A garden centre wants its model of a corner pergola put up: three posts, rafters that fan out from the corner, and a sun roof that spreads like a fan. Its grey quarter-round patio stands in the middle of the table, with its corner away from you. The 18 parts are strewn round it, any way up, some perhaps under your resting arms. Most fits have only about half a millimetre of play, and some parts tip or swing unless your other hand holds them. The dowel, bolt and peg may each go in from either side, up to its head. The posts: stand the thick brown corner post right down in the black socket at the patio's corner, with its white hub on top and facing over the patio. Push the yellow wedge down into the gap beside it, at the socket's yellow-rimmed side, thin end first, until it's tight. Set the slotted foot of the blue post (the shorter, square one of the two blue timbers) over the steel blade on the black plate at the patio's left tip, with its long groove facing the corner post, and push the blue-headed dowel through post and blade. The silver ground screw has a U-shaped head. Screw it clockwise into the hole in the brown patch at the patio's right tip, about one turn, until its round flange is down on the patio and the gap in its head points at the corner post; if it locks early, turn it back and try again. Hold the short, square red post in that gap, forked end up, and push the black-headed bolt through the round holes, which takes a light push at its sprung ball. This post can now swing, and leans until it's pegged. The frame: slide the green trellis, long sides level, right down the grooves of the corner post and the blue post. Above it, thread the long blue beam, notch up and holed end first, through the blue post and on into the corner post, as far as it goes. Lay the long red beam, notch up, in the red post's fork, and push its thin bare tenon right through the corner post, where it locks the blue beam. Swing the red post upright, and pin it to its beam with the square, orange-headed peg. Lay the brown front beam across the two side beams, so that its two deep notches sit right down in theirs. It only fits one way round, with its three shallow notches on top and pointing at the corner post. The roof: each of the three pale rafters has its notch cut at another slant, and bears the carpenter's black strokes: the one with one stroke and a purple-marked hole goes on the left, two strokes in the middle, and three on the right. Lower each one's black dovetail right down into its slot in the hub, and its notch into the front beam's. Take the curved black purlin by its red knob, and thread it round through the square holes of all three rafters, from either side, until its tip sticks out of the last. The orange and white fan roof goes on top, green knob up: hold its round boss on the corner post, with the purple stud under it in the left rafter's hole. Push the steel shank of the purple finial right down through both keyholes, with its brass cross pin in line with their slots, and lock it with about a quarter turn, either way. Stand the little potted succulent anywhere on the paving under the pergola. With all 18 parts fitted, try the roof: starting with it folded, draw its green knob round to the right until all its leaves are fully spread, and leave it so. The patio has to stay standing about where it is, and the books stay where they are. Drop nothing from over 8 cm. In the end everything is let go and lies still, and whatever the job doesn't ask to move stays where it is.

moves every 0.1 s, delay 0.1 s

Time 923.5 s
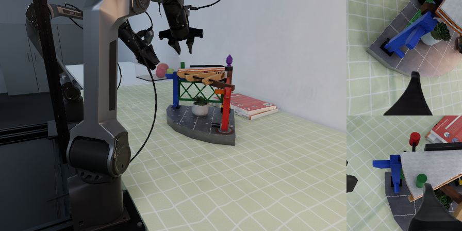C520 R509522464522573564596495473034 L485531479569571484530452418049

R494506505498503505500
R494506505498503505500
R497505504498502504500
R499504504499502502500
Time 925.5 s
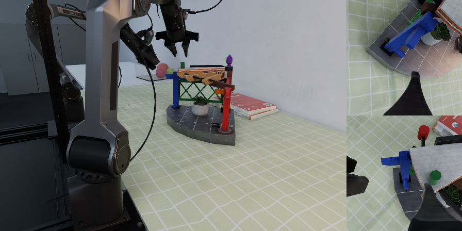C520 R505525465520577561595500469034 L485531479569571484530452418049

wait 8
R501507505
R502513510
R502512509
R502513509
R502513508
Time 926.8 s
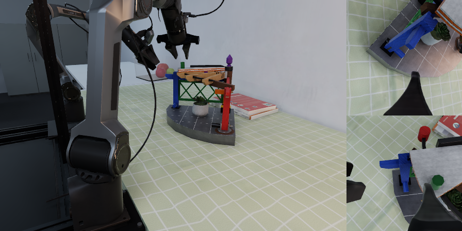C520 R506527468520577561595500469034 L485531479569571484530452418049

R502513508
R501510505
R500510504
R500510504
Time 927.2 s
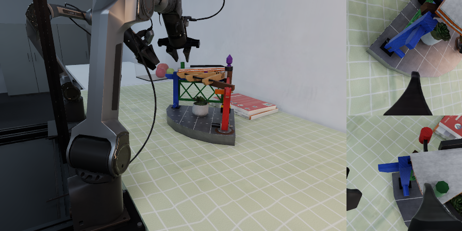C520 R507530470520576562595500469034 L485531479569571484530452418049

R500511504
R501512504
R501512504
R501511503
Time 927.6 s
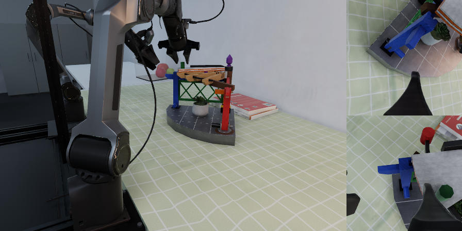C520 R507532472520576562595500469034 L485531479569571484530452418049

R500509501
R499507500
R499505499
R500505499
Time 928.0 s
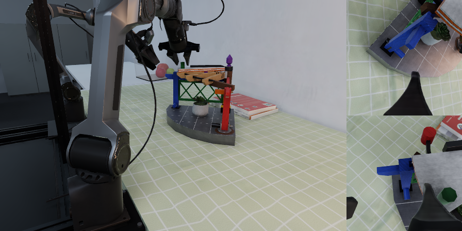C520 R507533472520576562595500469034 L485531479569571484530452418049

R500505499
R500505499
R499505499
R499505499
R500504499
R500504499
R500504499
R499504499
R499503499
R500503499
R500503499
R500503499
R499503500
R499503500
R500502499
R500502499
R500502499
R499502499
R499502500500499501475
R499502500500499501475
R499502500500499501488
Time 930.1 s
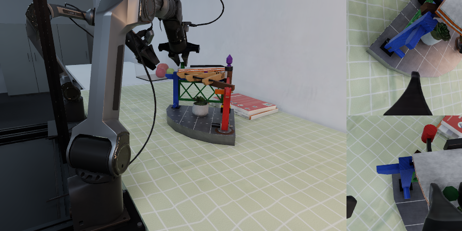C520 R507534472520576561595500469018 L485531479569571484530452418049

hold
hold
hold
R499502500500500500505
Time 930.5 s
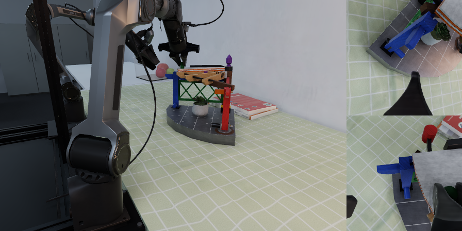C520 R507534472520576562595500469014 L485531479569571484530452418049

R499502499
hold
R499502499
R499502499
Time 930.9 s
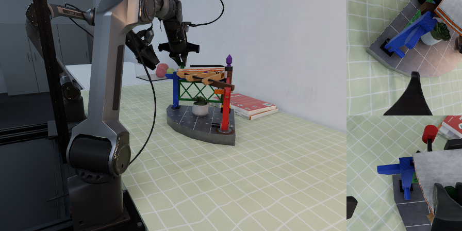C520 R507534473520576562595500470014 L485531479569571484530452418049

R499501499
R499502499
R499502499
R499502499
R499502499
R499502499
R499502499
R499502499
R500501495
R501500491
R502500487499501501500
R503501484
R504501481499502500500
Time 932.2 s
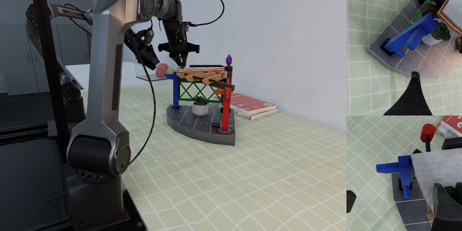C520 R507534471520576562595500469014 L485531479569571484530452418049

R505501479499502500500
R506502479499503501500
R507502479498503501500
R508503479498503501500
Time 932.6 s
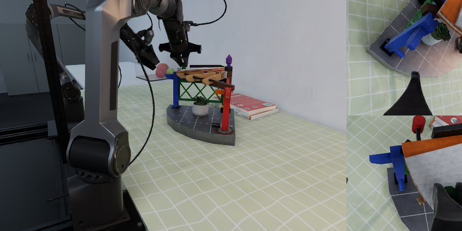C520 R508533465522575562594500467014 L485531479569571484530452418049

R508503479498503501500
R509503478498503501500
R510504478498504501500
R507504484498503500500
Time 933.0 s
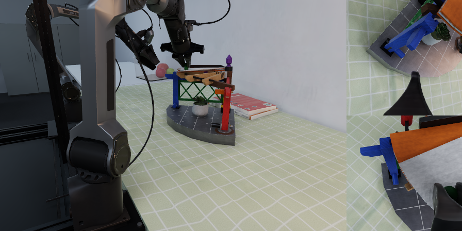C520 R510533459524575562593500464014 L485531479569571484530452418049

R507504486498503500500
R507504486498502501500
R508503485498502501500
R506503488498502501500
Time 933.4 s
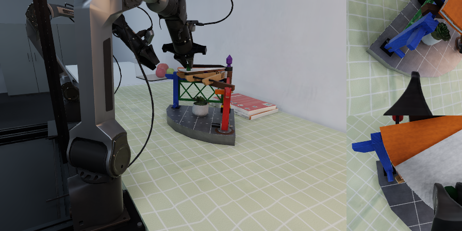C520 R512533456525575561592501462014 L485531479569571484530452418049

R506503490
R506502490498502500500
R507502488498502500500
R508501487498503500500
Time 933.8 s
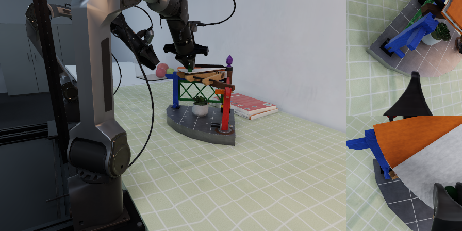C520 R513534454525575561592501460014 L485531479569571484530452418049

R506502489
R505501492
R504501494
R503501494
